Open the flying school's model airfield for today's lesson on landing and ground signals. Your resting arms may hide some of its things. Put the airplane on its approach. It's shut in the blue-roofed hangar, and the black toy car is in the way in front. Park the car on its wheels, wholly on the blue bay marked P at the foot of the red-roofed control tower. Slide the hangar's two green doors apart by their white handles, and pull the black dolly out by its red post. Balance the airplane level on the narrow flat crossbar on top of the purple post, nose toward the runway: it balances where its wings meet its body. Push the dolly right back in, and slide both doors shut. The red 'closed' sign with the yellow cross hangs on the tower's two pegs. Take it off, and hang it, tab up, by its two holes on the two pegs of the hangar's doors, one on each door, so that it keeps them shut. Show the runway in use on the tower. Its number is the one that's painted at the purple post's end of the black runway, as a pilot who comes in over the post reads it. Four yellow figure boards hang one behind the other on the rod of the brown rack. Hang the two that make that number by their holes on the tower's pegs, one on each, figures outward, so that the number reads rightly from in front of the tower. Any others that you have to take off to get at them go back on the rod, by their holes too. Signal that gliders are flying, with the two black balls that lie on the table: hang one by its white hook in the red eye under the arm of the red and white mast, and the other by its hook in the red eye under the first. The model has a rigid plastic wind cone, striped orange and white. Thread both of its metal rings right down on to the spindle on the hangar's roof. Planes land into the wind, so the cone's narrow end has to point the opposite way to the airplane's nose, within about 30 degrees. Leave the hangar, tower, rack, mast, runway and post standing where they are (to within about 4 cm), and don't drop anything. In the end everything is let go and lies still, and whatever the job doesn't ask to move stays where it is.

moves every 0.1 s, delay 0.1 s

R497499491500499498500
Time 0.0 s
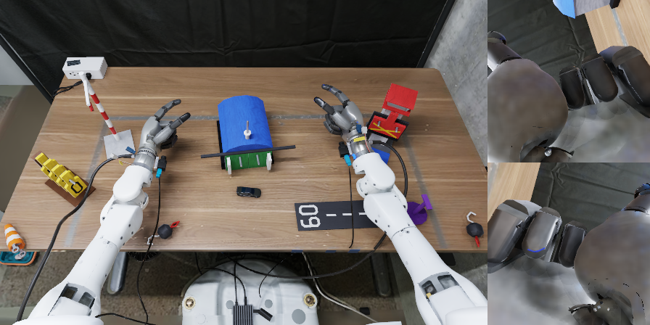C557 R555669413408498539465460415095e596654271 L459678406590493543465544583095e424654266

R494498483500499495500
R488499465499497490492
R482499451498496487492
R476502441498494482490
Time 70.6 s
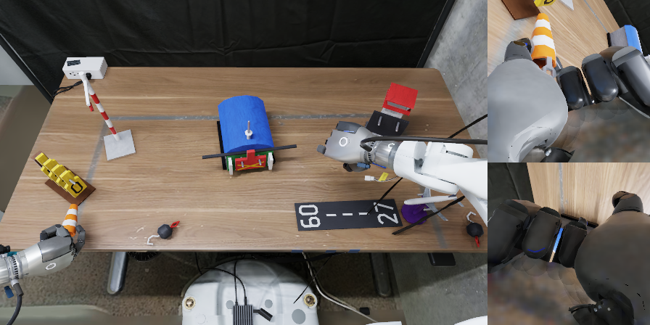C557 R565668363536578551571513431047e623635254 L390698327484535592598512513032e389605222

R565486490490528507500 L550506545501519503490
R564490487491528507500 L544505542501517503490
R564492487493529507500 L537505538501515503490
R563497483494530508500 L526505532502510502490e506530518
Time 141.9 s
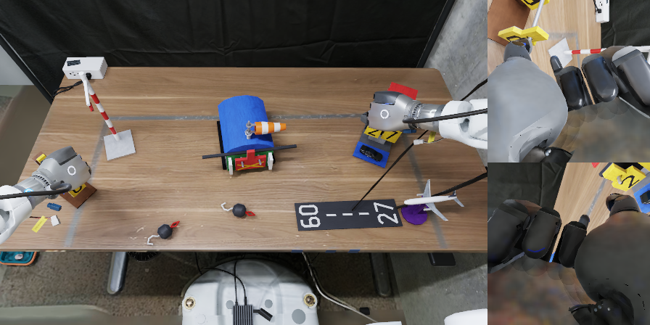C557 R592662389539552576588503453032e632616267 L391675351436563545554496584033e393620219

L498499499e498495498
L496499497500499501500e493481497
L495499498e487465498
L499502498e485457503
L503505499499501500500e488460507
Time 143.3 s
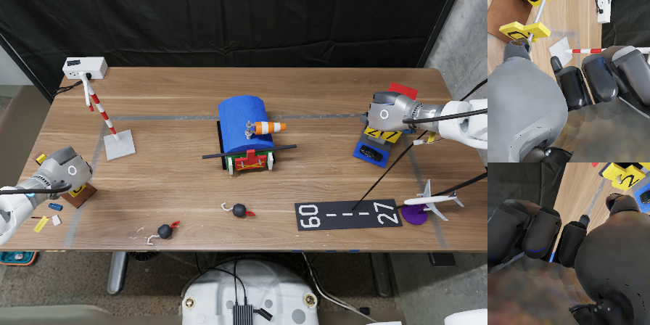C557 R592662389539552576588503453032e632616267 L392675350438566542551493586036e389604220

L528490495503484476500
L531491494502483474505
L532492493502483474500
L533496491502482473505
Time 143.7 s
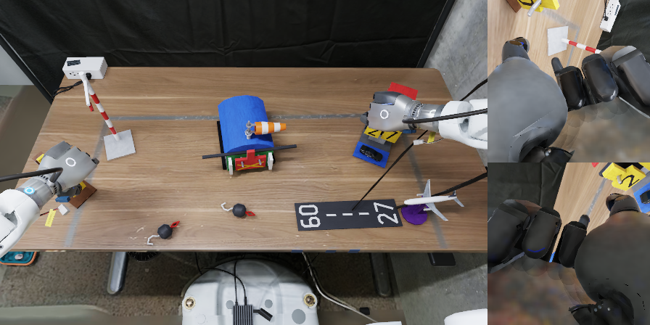C557 R592662389539552576588503453032e632616267 L403671349454583533525477594041e392610214

L535502489502482473500
L537515483501482474505
L540525479500482474500
L544538472499481473505
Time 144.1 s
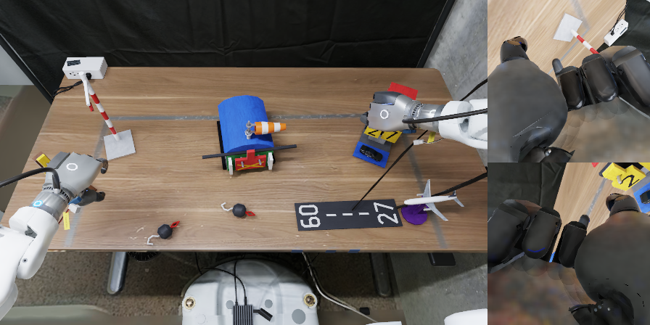C557 R592662389539552576588503453032e632616267 L417675343482595527486471595046e401620205

L546544470499481472500
L547547468499482472505
L545545469499482474500
L539539474499484477500
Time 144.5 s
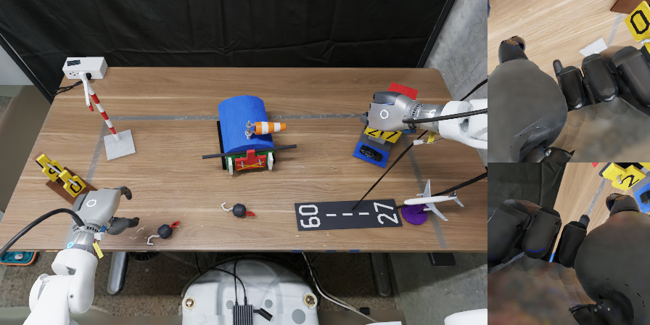C557 R592662389539552576588503453032e632616267 L434692331510596527452481586051e416630195

L533534478499487481500
L522522486499491487500
L516515490499494491500
L508506497500497496500
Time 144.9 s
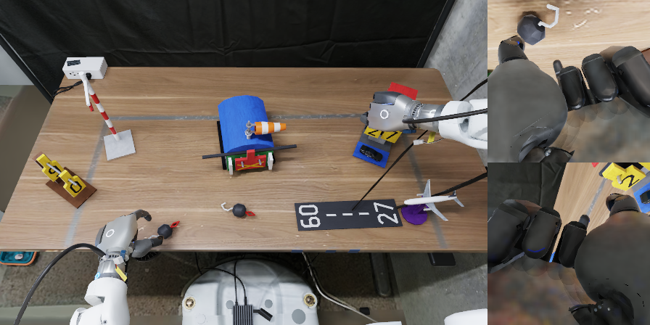C557 R592662389539552576588503453032e632616267 L443702325525592529438492578051e428634190

L504503499
hold
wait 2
L503505503
L505511504
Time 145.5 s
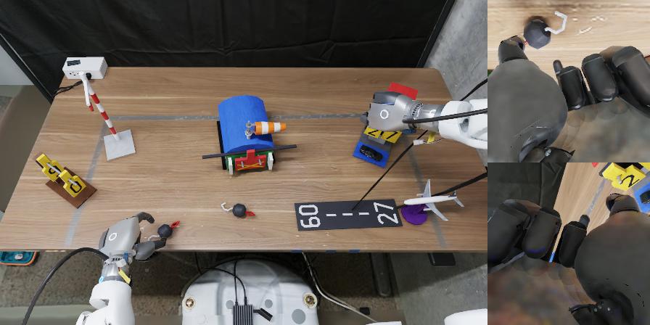C557 R592662389539552576588503453032e632616267 L444703325526592529438493578051e430635190

L507517506500500499500
L508519507501500498500
L507516507
L505512505
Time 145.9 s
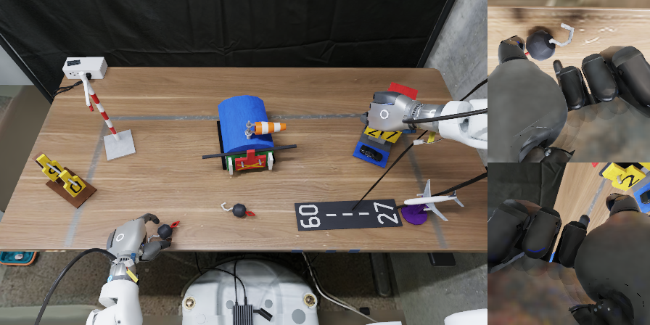C557 R592662389539552576588503453032e632616267 L446710327527592529437494578051e431639193

L503506504500500499460
L502501502500500499460
L502499501500500500470
L502500500500500500470
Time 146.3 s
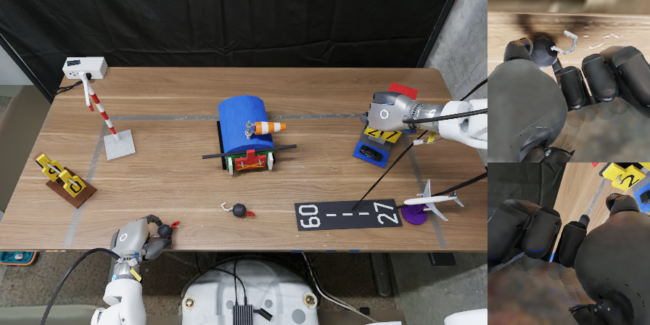C557 R592662389539552576588503453032e632616267 L447712328528592529437494578033e432641194

L501500500500500500470
hold
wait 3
L500490501
L500481501
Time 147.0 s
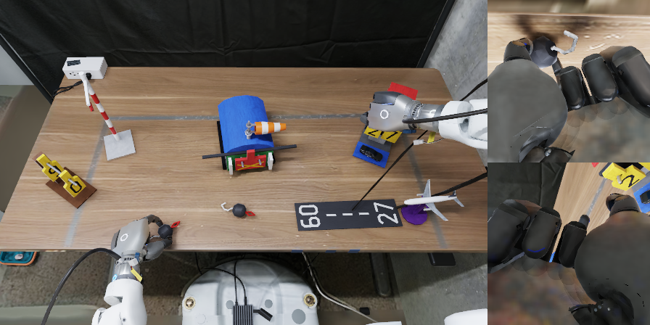C557 R592662389539552576588503453032e632616267 L447711328528592529437494578033e432641194

L497476506500501503490
L494478510499503506490
L490478526499507513490
L486478540499509520490
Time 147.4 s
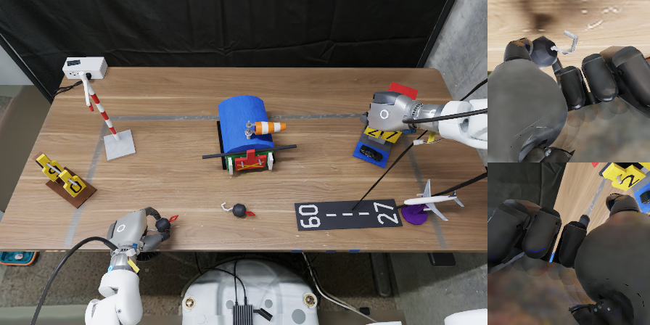C557 R592662389539552576588503453032e632616267 L446704331523594526440492580033e428640196

L483473554500512524490
L484471560499514526490
L480470563499514528490
L481470563499514528490
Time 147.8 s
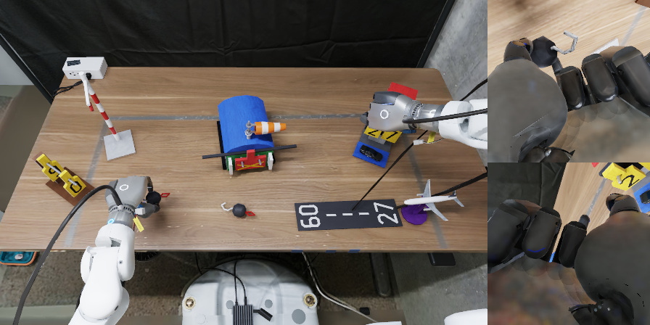C557 R592662389539552576588503453032e632616267 L437695352490598519463478590033e414644219

L481471558499514528490
L481470554499514528490
L481471547499514528490
L480471541499514528490
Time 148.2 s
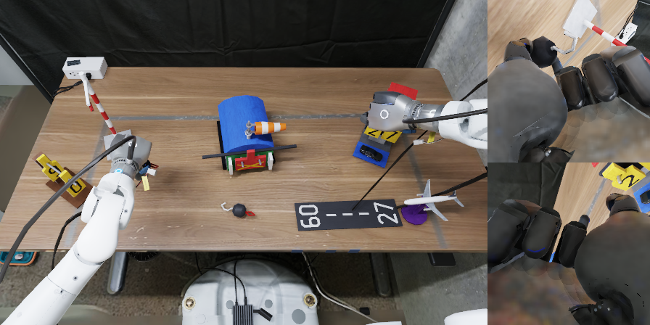C557 R592662389539552576588503453032e632616267 L430686370461590520488474596033e404641240

L480472534498514528490
L479473530498513528490
L479472528498513528490
L480473525498513528490
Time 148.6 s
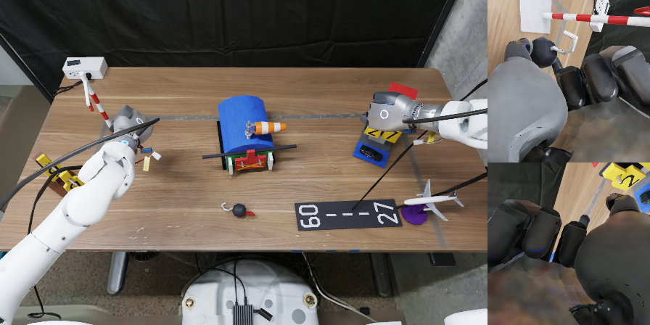C557 R592662389539552576588503453032e632616267 L423677382434570526516479596033e397632255

L480473524498513528490
L480474523497513527490
L482478518498511522490
L484481514499508516490
